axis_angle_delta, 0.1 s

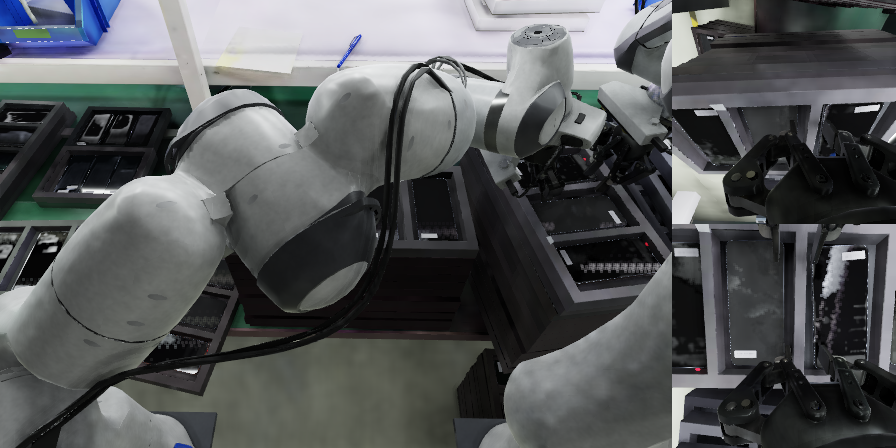R 491 -511 374, -5 24 -97, 98 18 -1, 41. L 456 -392 380, 5 -38 -93, 99 13 1, 41. Camera -123 -5 991, 62 1 -79, 2 -100 0

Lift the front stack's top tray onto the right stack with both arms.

right position: -0.2 -0.7 0.4; rotation: -0.94 -0.16 -0.32 1.7; gripper: 4.2
left position: 0.9 1.3 -0.6; rotation: 0.15 0.15 0.98 2.1; gripper: 4.2
